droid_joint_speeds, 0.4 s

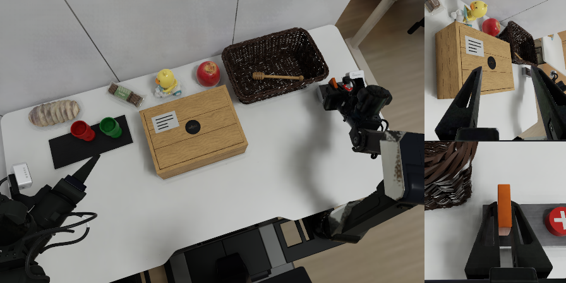R joints -24 110 -35 -41 14 -8, 401 -475 65, 87 -13 -48, -16 -99 0, 10. L joints -5 84 -78 24 -32 -45, 319 206 295, 69 -62 -38, -9 -59 80, 45. Camera 132 9 855, 26 -9 -96, -31 -95 0

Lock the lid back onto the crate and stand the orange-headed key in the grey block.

[0.00, 0.00, 0.01, -0.02, 0.00, 0.02, 0.72, 0.00, 0.00, 0.00, 0.00, 0.00, 0.00, 0.50]
